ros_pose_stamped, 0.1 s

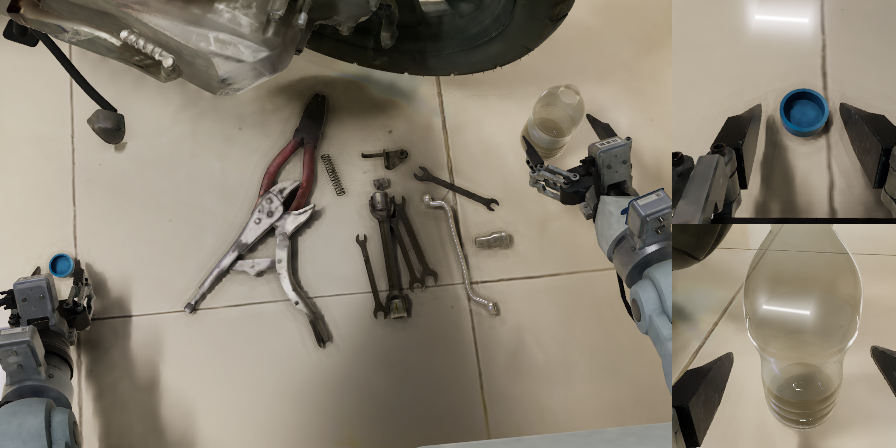R 526 -267 76, 88 22 -42, 24 -97 0, 89. L 416 386 19, 79 6 -61, 8 -100 0, 50. Camera 101 58 1202, 28 -3 -96, -10 -100 0
right_pose: {position: {x: 0.5257, y: -0.2668, z: 0.0756}, orientation: {x: -0.836, y: -0.103, z: -0.535, w: 0.067}}
right_gripper: {position: 0.0888}
left_pose: {position: {x: 0.4157, y: 0.3859, z: 0.0185}, orientation: {x: -0.897, y: -0.036, z: -0.440, w: 0.017}}
left_gripper: {position: 0.0504}

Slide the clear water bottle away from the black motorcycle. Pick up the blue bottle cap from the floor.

right_pose: {position: {x: 0.5349, y: -0.2650, z: 0.0708}, orientation: {x: -0.836, y: -0.103, z: -0.535, w: 0.067}}
right_gripper: {position: 0.0864}
left_pose: {position: {x: 0.4185, y: 0.3843, z: 0.0133}, orientation: {x: -0.898, y: -0.033, z: -0.439, w: 0.015}}
left_gripper: {position: 0.0499}
